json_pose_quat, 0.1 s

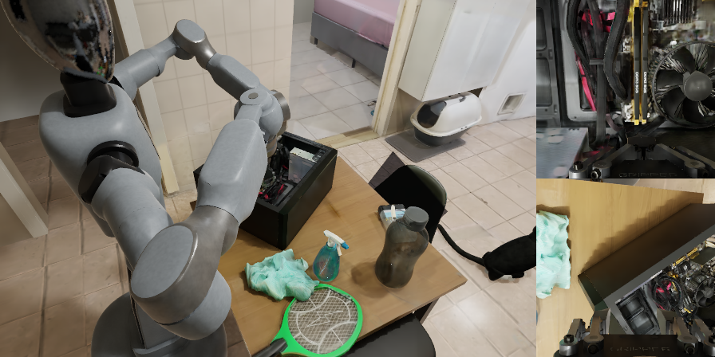R 338 -171 367, 16 37 -91, -6 93 37, 48. L 541 184 104, 11 8 -99, -53 85 1, 0. Camera 73 -798 973, 31 68 -66, 91 -42 0
{"right": {"position": [0.338, -0.171, 0.367], "rotation": [0.085, -0.012, 0.978, 0.189], "gripper": 0.048}, "left": {"position": [0.541, 0.184, 0.104], "rotation": [0.064, -0.274, 0.959, 0.023], "gripper": 0.000}}

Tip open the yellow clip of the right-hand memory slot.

{"right": {"gripper": 0.047}, "left": {"position": [0.543, 0.184, 0.089], "rotation": [0.070, -0.279, 0.958, 0.021]}}
